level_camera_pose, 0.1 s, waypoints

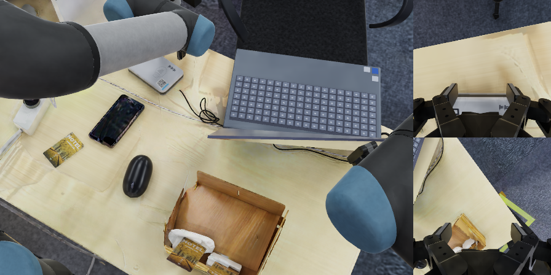R 255 680 238, 0 100 2, 39 2 -92, 85. L -96 940 762, 0 100 0, 77 0 -64, 70. Camera 984, 0 88 47, 100 0 0
R564670310500600502539502408085 L476735440500600500577500436070

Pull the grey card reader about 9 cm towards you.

L476736440500600500576500435070
